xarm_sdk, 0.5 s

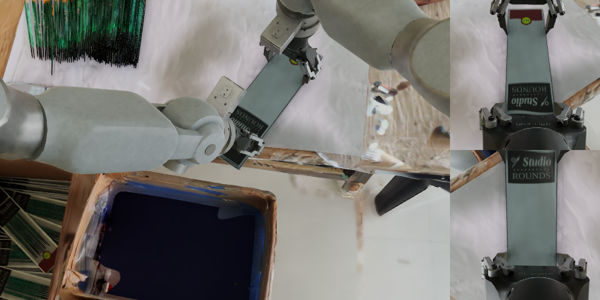R 631 -153 8, 1 0 -100, 68 73 1, 80. L 517 -52 7, 35 -33 -88, -69 -73 0, 80. Camera 111 24 999, 35 -4 -94, -10 -99 0
right.set_servo_cartesian([631.0, -152.8, 7.9, 179.5, 0.2, 136.9])
right.set_gripper_position(669)
left.set_servo_cartesian([517.3, -51.9, 7.2, 179.8, -28.6, -43.2])
left.set_gripper_position(670)

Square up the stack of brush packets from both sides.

right.set_servo_cartesian([630.0, -153.2, 6.5, 180.4, -0.1, 131.1])
right.set_gripper_position(638)
left.set_servo_cartesian([527.5, -41.2, 6.2, 180.2, -28.1, -48.9])
left.set_gripper_position(639)
